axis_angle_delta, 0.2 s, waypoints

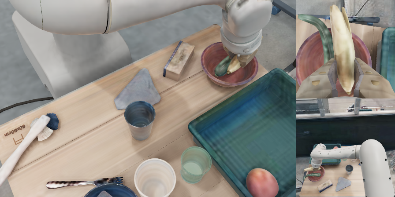R 520 276 95, -3 38 -92, 99 10 1, 34. Camera 813 -235 707, -45 31 -84, 56 83 0

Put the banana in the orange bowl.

position: -0.2 -0.1 -2.3; rotation: -0.58 0.80 0.16 0.5; gripper: 1.9
